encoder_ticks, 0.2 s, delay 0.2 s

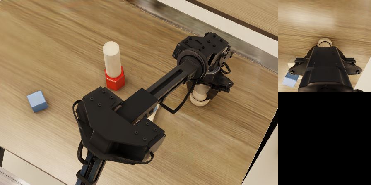R joints -10 32 -5 3 63 -20, 393 -66 45, -1 -1 -100, 13 -99 1, 28. Camera 12 -138 848, 36 20 -91, 48 -87 0
1935,2407,1986,2078,2770,1825,28

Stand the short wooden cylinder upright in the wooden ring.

1936,2425,1991,2079,2746,1819,0
